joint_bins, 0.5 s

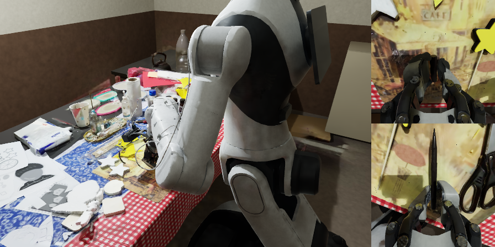R joints -54 -68 11 -111 -66 51 85, 242 12 23, 22 14 -97, 49 -87 -1, 9. L joints 84 -55 -52 -120 65 46 -78, 286 181 26, 26 -1 -96, 1 -100 2, 10. Camera -258 823 659, 46 -75 -48, -85 -52 0

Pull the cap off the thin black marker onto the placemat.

123 126 130 133 125 122 125 0 132 126 127 132 131 124 133 0
